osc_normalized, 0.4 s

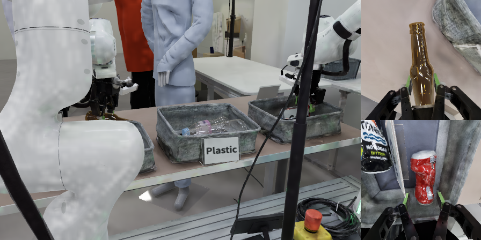R 418 -477 60, 14 -10 -99, 99 6 13, 65. L 581 262 49, 1 0 -100, -72 69 -1, 52. Camera -504 401 438, 88 -34 -34, -36 -93 0

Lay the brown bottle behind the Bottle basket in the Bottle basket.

[-0.029, 0.043, 0.204, 0.000, 0.000, 0.000, -0.54, -0.364, 0.130, 0.433, -0.034, -0.039, 0.260, 0.29]
